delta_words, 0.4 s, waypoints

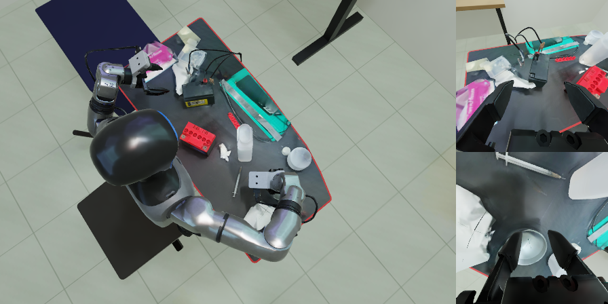R 134 852 108, -19 97 12, 4 -11 99, 42. L -212 733 420, 79 57 23, 32 -5 -95, 82. Camera 905, 0 97 24, 100 0 0

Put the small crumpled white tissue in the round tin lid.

R left 95 away 35 tipaway 17 cw 25 tipleft 23 open 1 L right 0
